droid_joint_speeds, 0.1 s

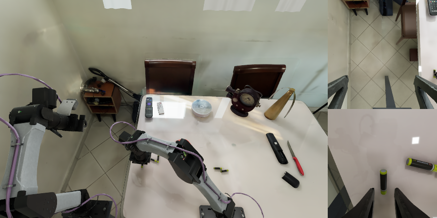R joints 60 134 108 -65 0 64, 226 79 35, 0 0 -100, -7 -100 0, 26. L joints 13 74 90 -78 5 12, 277 356 305, 48 1 -88, -1 -100 -2, 90. Camera -109 -49 885, 64 2 -76, 4 -100 0

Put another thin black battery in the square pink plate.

[0.00, 0.03, -0.05, 0.07, 0.00, 0.00, 0.70, 0.00, 0.00, 0.00, 0.00, 0.00, 0.00, 0.00]
